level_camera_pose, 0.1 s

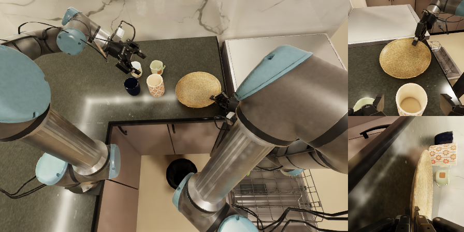R 135 768 469, -64 47 61, -34 -88 32, 7. L -185 617 562, 69 72 -12, -17 0 -98, 88. Camera 1662, -6 89 44, 100 7 0
R534692367436547561466412532007 L454654390569572488483500402088

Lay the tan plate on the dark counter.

R534693367436548561465412532000
